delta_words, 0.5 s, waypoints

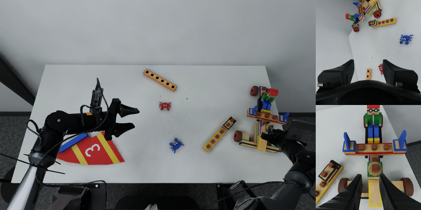R 451 717 228, 13 73 67, 97 3 -22, 25. L -77 602 234, 81 52 29, -29 77 -58, 53. Camera 884, 1 91 42, 100 -1 0

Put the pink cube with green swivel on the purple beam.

R right 13 down 29 away 27 tipaway 1 cw 2 tipright 2 close 1 L right 0 tipaway 0 close 1
